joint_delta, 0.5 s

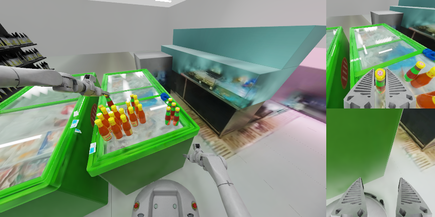R joints -67 0 -1 -101 0 -55 1, 435 -220 -78, 48 2 -88, 2 -100 -1, 119. L joints -73 69 148 -83 -109 16 4, 736 492 355, 76 0 -65, 0 -100 0, 34. Base. Camera 60 24 760, 77 0 -64, 0 -100 0

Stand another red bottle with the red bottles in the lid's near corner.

L410468477477474602512466 B500500500
